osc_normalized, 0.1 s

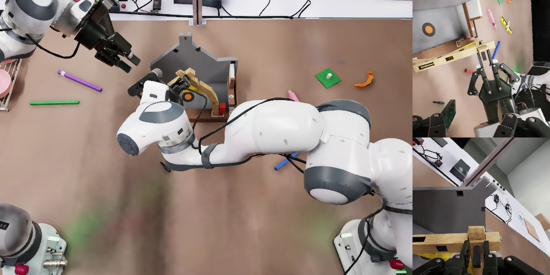R 464 57 260, 85 -36 -40, 3 -71 71, 21. L 453 200 351, -27 -73 -62, -22 -58 78, 60. Camera -188 0 1147, 45 -2 -89, -1 -100 1

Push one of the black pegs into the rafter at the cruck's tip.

[-0.017, 0.007, 0.009, 0.000, 0.000, 0.000, 0.53, 0.000, 0.000, 0.000, 0.000, 0.000, 0.000, -0.37]
